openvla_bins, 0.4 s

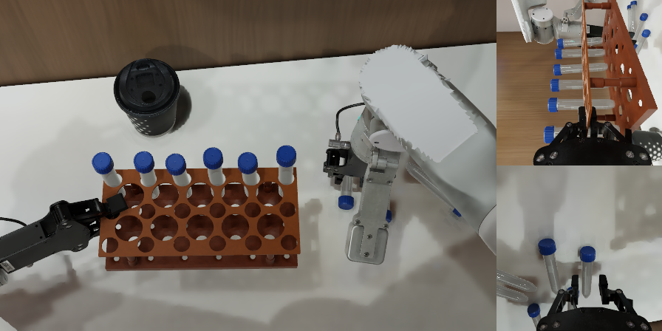R 139 15 1005, -6 31 95, -99 -13 -2, 26. L -145 46 828, 90 -40 19, -1 42 91, 4. Camera 970, 0 -42 -91

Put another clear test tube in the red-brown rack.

128 128 128 128 128 128 93 128 128 128 128 128 128 0
